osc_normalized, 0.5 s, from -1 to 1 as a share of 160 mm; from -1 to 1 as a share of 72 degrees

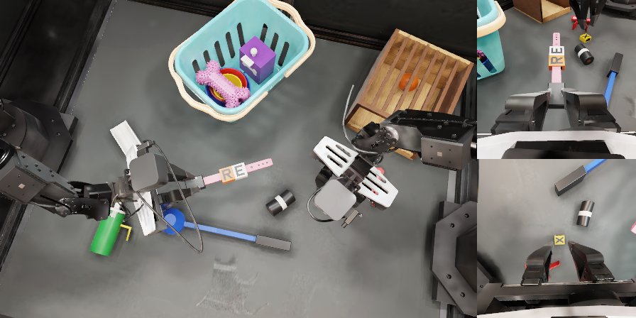R 45 -160 48, -31 16 -94, 44 90 1, 39. L 1 91 72, 41 -71 -58, -86 -50 1, 23. Camera -115 -29 700, 28 8 -96, 24 -97 -1

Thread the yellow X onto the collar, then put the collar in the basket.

[-0.002, 0.001, -0.180, 0.000, 0.000, 0.000, -0.12, 0.000, 0.000, 0.000, 0.000, 0.000, 0.000, 1.00]
